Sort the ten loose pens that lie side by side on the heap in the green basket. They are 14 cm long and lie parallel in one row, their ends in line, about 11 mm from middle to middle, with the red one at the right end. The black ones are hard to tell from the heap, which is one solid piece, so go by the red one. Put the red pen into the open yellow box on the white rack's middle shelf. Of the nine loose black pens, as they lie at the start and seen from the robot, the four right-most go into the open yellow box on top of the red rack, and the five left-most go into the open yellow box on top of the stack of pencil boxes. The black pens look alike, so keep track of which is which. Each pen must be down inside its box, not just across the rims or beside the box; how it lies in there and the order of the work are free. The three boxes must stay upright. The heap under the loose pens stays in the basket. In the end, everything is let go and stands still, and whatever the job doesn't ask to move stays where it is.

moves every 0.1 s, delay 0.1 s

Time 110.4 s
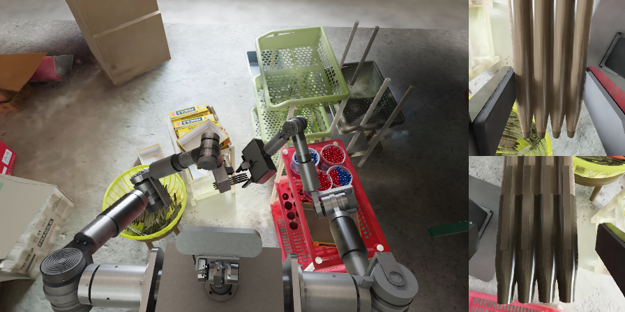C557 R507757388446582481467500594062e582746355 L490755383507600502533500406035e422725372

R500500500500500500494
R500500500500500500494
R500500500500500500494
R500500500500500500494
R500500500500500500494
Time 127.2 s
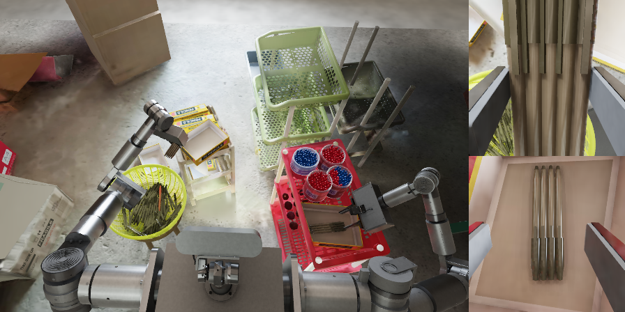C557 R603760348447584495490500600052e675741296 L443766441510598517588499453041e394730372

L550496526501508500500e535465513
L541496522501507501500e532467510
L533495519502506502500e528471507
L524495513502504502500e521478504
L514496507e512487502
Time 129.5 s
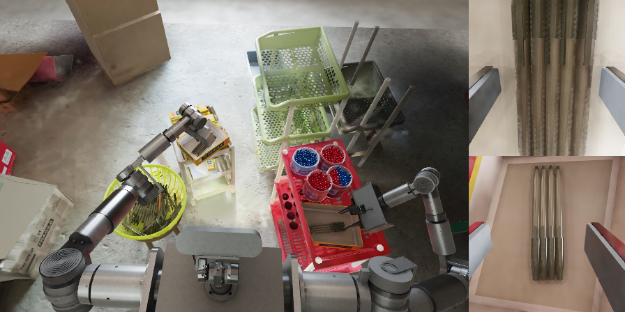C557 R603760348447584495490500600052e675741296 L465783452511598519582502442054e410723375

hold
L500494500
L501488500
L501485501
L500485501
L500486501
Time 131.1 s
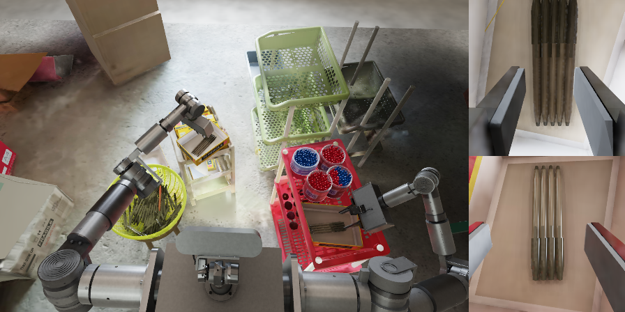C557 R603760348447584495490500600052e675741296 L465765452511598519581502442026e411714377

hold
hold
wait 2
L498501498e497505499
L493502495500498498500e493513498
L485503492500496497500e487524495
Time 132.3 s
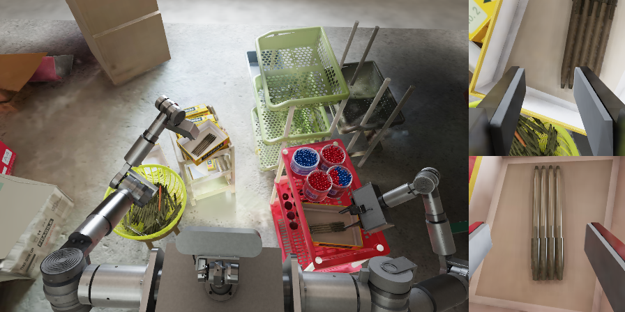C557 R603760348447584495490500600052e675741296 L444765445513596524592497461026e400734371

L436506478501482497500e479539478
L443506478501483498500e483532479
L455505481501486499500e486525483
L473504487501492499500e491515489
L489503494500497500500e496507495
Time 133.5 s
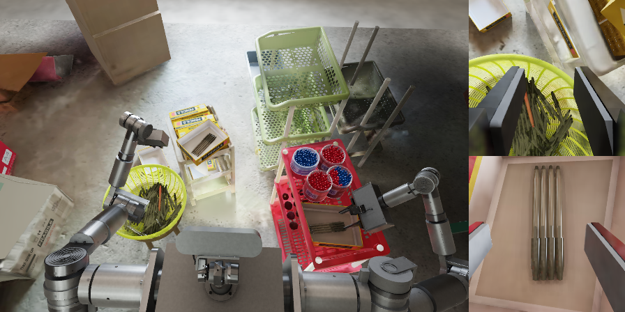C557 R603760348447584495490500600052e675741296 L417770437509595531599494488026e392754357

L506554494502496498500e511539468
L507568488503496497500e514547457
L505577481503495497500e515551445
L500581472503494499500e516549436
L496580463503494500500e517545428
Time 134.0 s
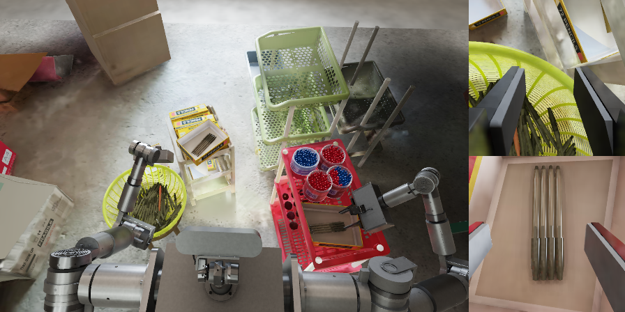C557 R603760348447584495490500600052e675741296 L417802432509591540600491497026e396774335

L493577455502494501500e518539423
L488570450502494503500e517530423
L486560449502495504500e516522425
L485552446501496504500e514514430
L487539454501497504500e512508442
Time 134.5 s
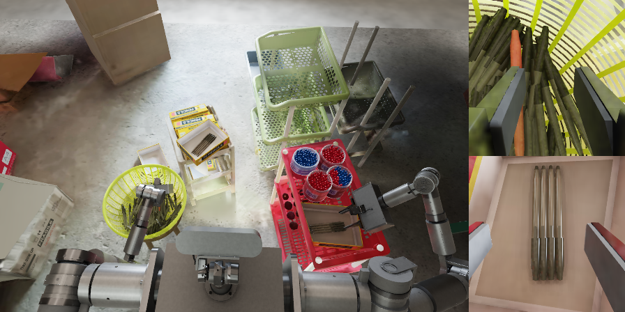C557 R603760348447584495490500600052e675741296 L409834410500588548600496507026e403789300

L489529462499498504500e509503457
L494517476e505501474
L498507490e502500489
L500502497
hold
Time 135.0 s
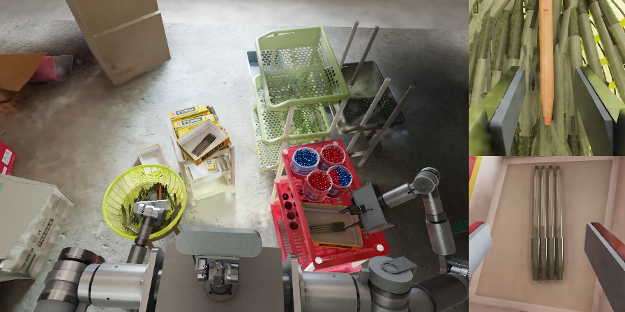C557 R603760348447584495490500600052e675741296 L406842400496588547600500508026e405791285

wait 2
L500505500501499500495
L499510499501499500495
L500507499500499500495e484501499
L499506499499499500495e480501501
L497508500
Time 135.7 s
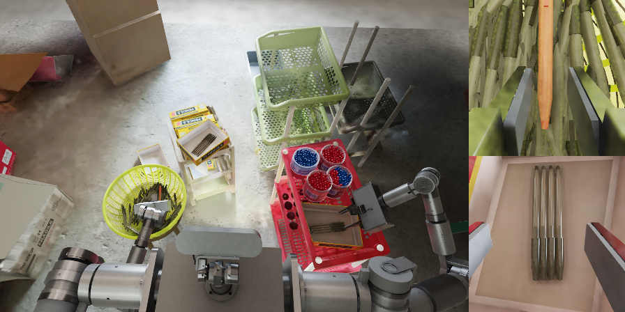C557 R603760348447584495490500600052e675741296 L406844400496587548599499510017e402791284

L498506500
L499504500500499500495
L499503500500499500495e486500500
L500503500e483500500
L498503500
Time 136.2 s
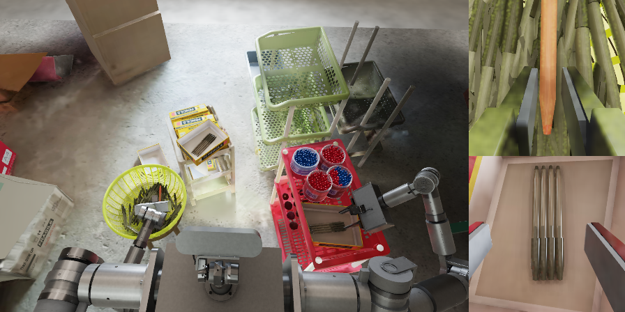C557 R603760348447584495490500600052e675741296 L405846400495588548599500511013e398791285

L499502500
L499502500
L499502500500500500495
L500501500500500500495
L500500500500500500495
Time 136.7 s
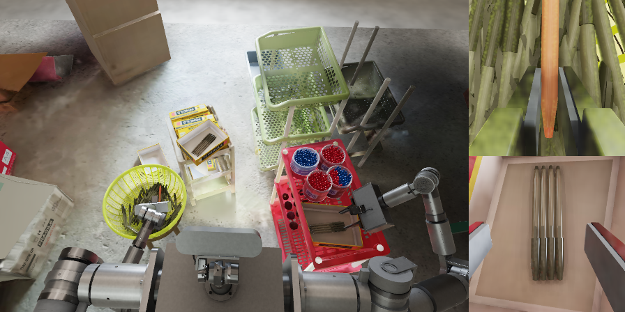C557 R603760348447584495490500600052e675741296 L405847400495588548599500511008e396791285

L500500500500500500495
L500500500500500500495
L500500500500500500508
hold
L500497500
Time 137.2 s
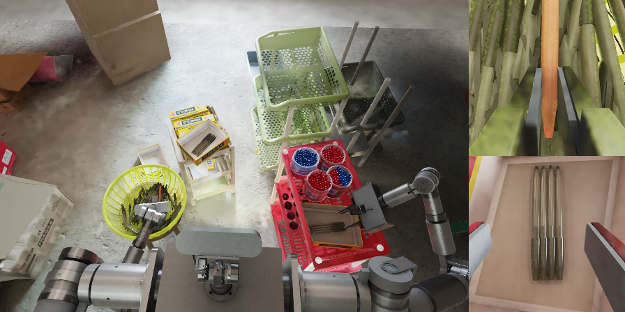C557 R603760348447584495490500600052e675741296 L405847400495588548599500511008e396791285

L500493500
L500490500e492500502
L500489501e491500502
L499489501
L500489501
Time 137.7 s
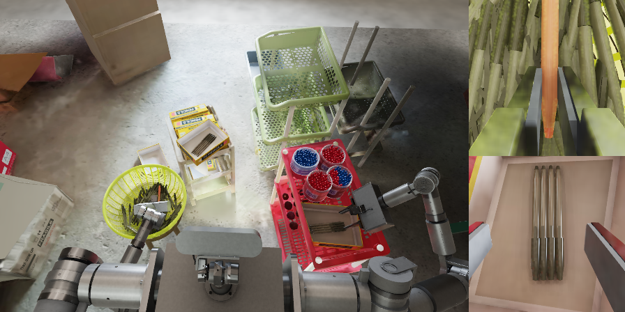C557 R603760348447584495490500600052e675741296 L405844399495588547599500511008e394791286

L500494501
L500498501
hold
hold
L502498500501499500500e502500499
L507493501502495499500e508500499
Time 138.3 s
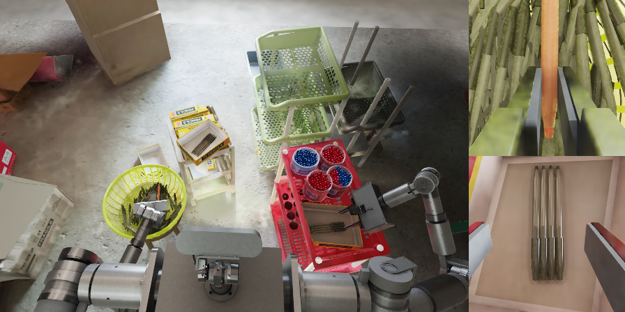C557 R603760348447584495490500600052e675741296 L405841400494588548599500511008e396791286

L514487502503490498500e517501500
L521480502505486496500e525500500
L525474503507483495500e530500499
L525469503508481494500e533499500
L526464503509480493500e535497500
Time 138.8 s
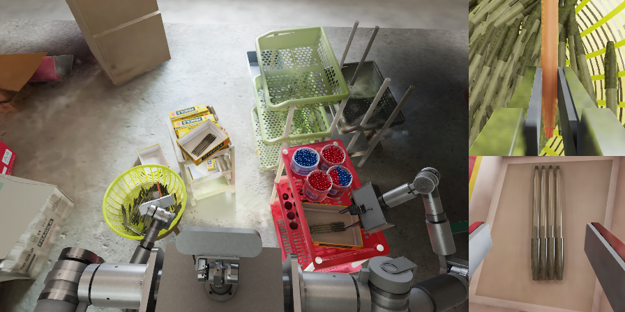C557 R603760348447584495490500600052e675741296 L412831401486583553593493536008e405791286

L523461502510479492500e535496500
L520462502511481492500e532495500
L516466500510483492500e528495499
L511474499507487494500e521496500
L507485500504493496500e513497501
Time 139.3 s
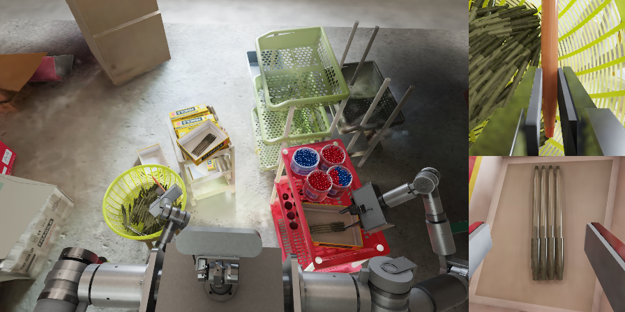C557 R603760348447584495490500600052e675741296 L421811401476575561571471564008e420789285

L504494500502498498500e505499500
hold
hold
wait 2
L507501503501500498500e498501500
L525501509506502492500e490503497
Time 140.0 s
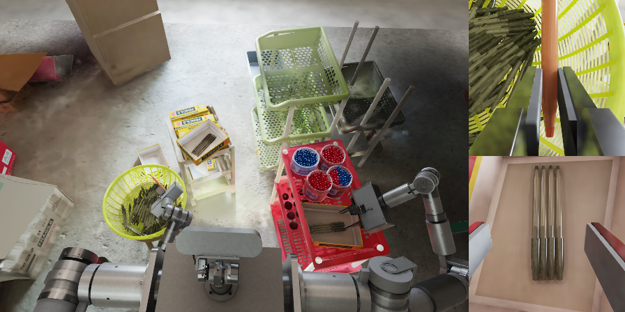C557 R603760348447584495490500600052e675741296 L423810401477575562568467565008e420789284

L547501513511506485500e480505492
L561504508511508480500e473506488
L566506498509508478500e471505488
L556506491505507481500e475504489
L536506490502505488500e484502493
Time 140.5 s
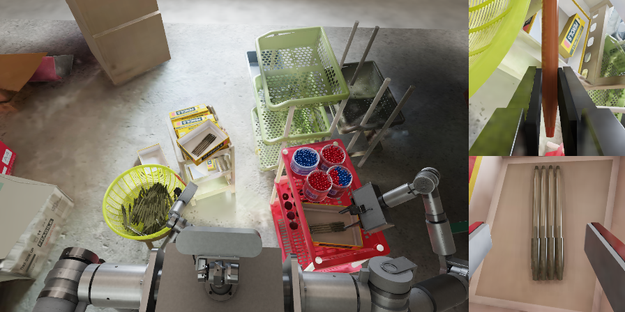C557 R603760348447584495490500600052e675741296 L454810403512565575555433550008e412791281

L513503495501502496500e493501497
L502502498
hold
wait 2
L502502501500500501500e501500503
L506506505500502504500e502500509
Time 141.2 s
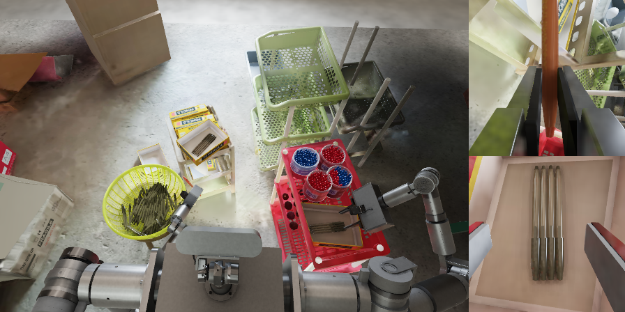C557 R603760348447584495490500600052e675741296 L458812401515565575554431549008e409791282

L512512510500504508500e502500518
L516516516500505512500e503499526
L517519521501506516500e503498533
L516520525502507518500e503497537
L514520528503507520500e503495539
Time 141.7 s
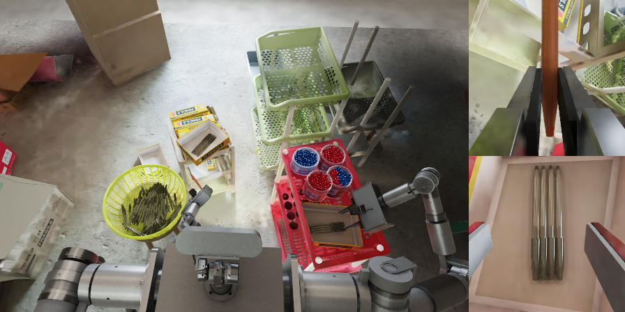C557 R603760348447584495490500600052e675741296 L464820408508566575571444543008e410791291

L509519529503507521500e504493540
L505517531504507522500e503491540
L500511533505506522500e503490540
L496507531505505521500e503489537
L493504530505504519500e503489532
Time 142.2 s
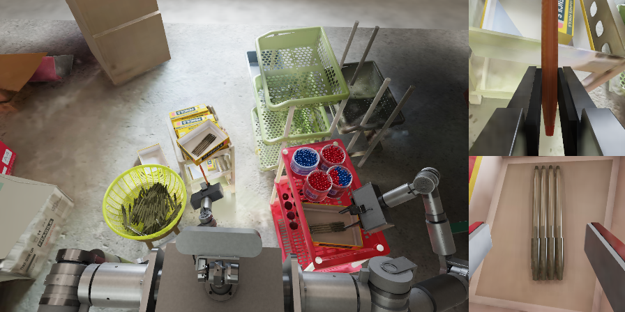C557 R603760348447584495490500600052e675741296 L467830424490559580593477528008e412787311

L492503525504503516500e503490526
L493499520503502511500e502492520
L496499512502502506500e500495511
L499498505e500498505
hold
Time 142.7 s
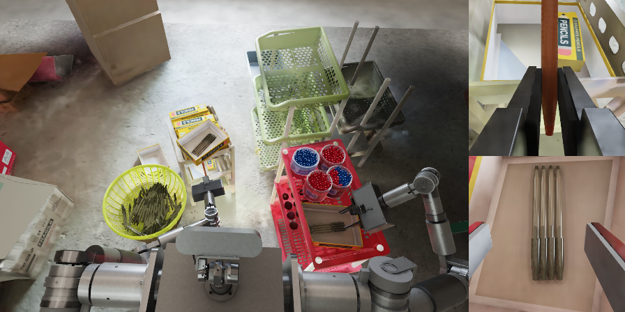C557 R603760348447584495490500600052e675741296 L466831432484552584597491523008e413783321

hold
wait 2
L501502504499500500500e502497505
L502509512496501500500e502492516
L503516521493502499500e502485529
L499517529491501499500e502478538
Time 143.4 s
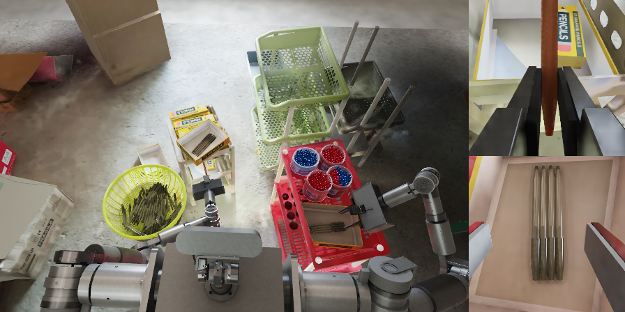C557 R603760348447584495490500600052e675741296 L466835435485556582597492523008e414780326

L493514534490500499500e503473543
L489508537491498498500e503470543
L485502535492497498500e503469539
L486496528495497498500e501475530
L490495519498498499500e501484518
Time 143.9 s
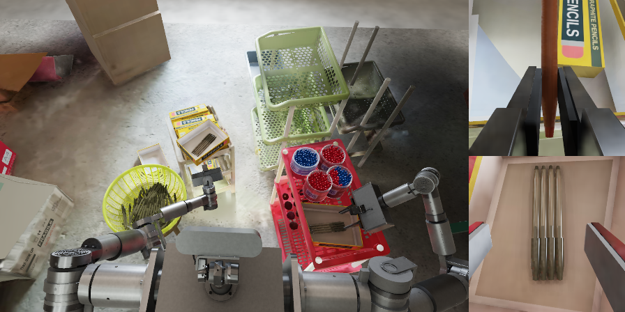C557 R603760348447584495490500600052e675741296 L462842452486571569596493527008e416768345

L496496509e501493507
L499498502
hold
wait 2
L500504501499500500500e504497502
L500513504496500500500e511492506
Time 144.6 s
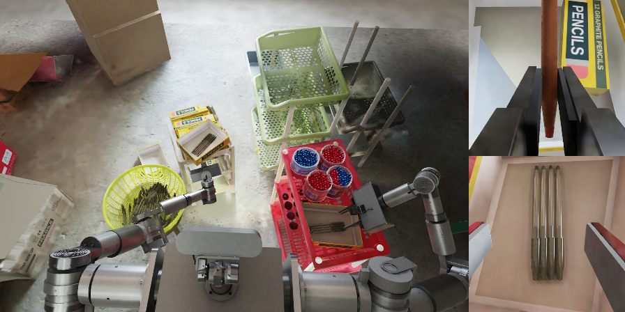C557 R603760348447584495490500600052e675741296 L461842454485572568596493527008e418763349

L499522505494500499500e518486509
L500524505494500498500e522482511
L498521502494499499500e520483509
L499512501496499499500e515487506
L502502501e504496502
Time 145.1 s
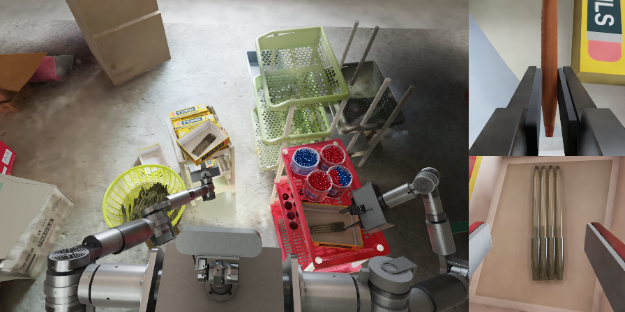C557 R603760348447584495490500600052e675741296 L459853455486578560596495528008e425757352

hold
hold
hold
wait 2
L500500500500500500514
L500500500500500500510
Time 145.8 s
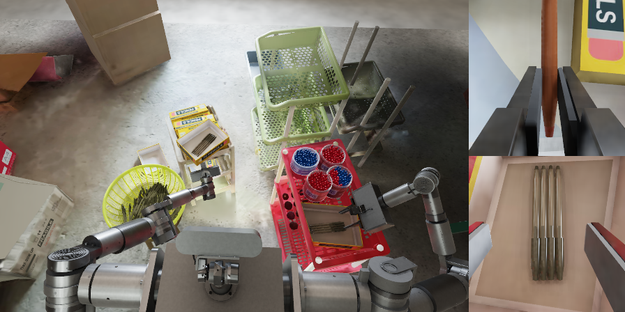C557 R603760348447584495490500600052e675741296 L460854455486579560596495528017e426756353

hold
hold
hold
hold
hold
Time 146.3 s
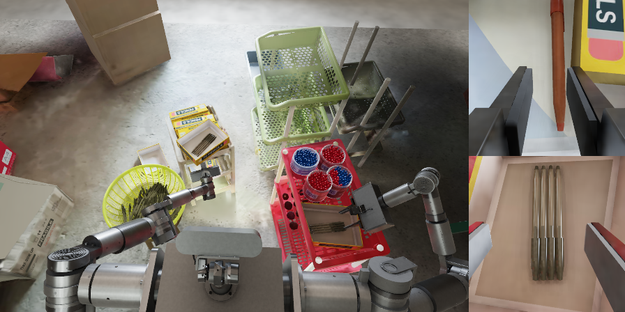C557 R603760348447584495490500600052e675741296 L460854455486579560596495528018e426757353

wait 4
L500497500501500500500e495504498
L501488501503501501500e488510495
L504480499506501502500e482515492
L501477496507500502500e478518490
L500478493506500501500e479517489
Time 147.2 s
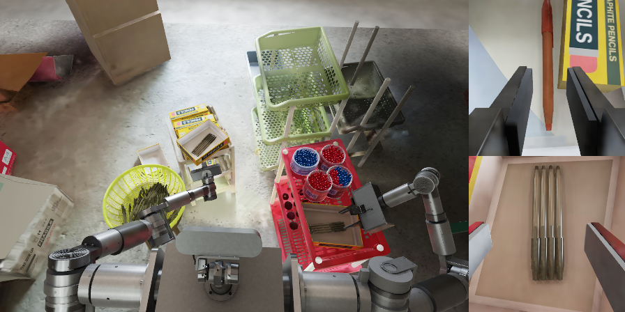C557 R603760348447584495490500600052e675741296 L461845455485574566596494528018e421760351

L500485494504500500500e485511492
L499496497e494505497
hold
hold
hold
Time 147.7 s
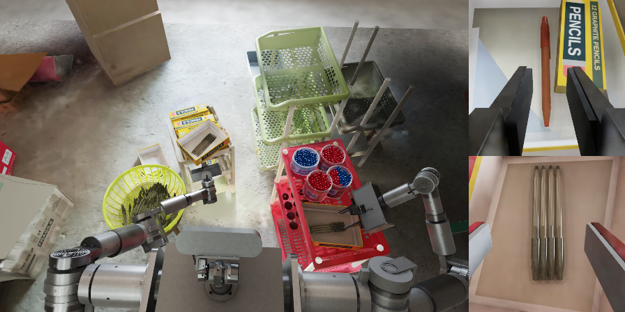C557 R603760348447585495490500600052e675741296 L462841454486571569596493527018e416766347

hold
L502501496e499503497
L507500489502502501500e499512488
L513499479506504502500e498522476
L515498470508503502500e497528466
L512494465508502502500e498530459
L508489464509501501500e498529456
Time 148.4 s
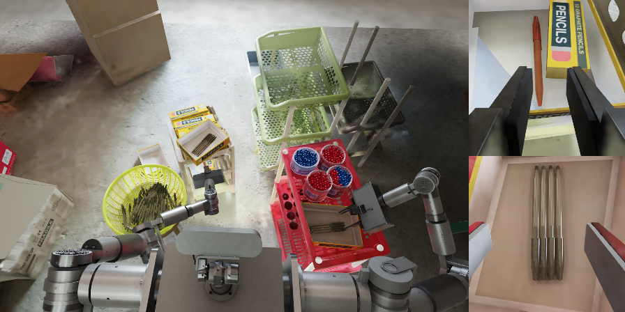C557 R603760348447585495490500600052e675741296 L466837444486561578597494522018e415774336

L502487465509499501500e497525458
L498486472508498501500e498518465
L498493481504499500500e499511478
L499499491e499504491
L499501498
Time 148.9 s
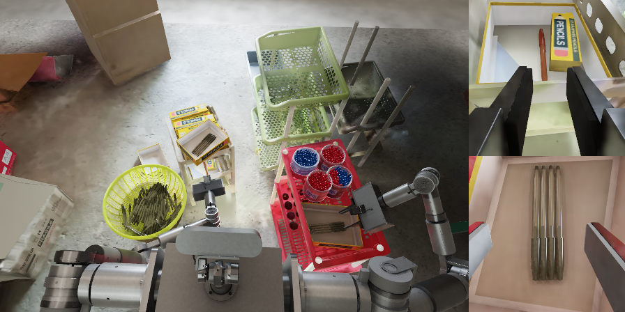C557 R603760348447585495490500600052e675741296 L466831432485552584597492523018e413783322

hold
hold
hold
hold
hold
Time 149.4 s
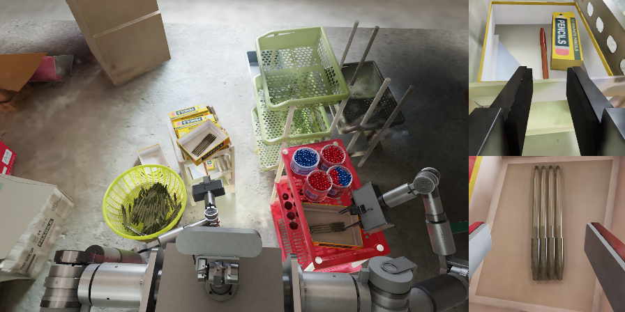C557 R603760348447585495490500600052e675741296 L466831432485552584597492523018e413783321

hold
hold
hold
hold
hold
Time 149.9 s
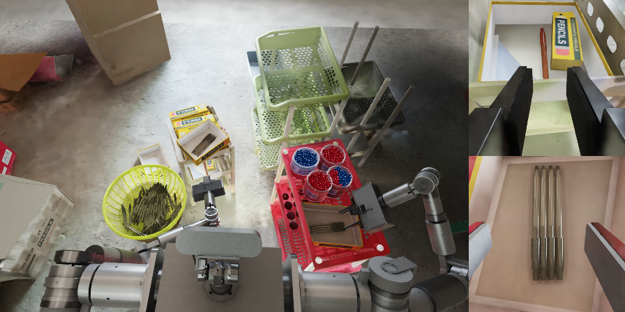C557 R603760348447585495490500600052e675741296 L466831432485552584597492523018e413783321

hold
hold
hold
hold
hold
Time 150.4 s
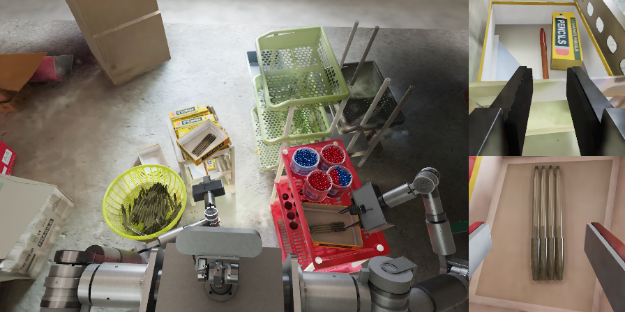C557 R603760348447585495490500600052e675741296 L466831432485552584597492523018e413783321

done
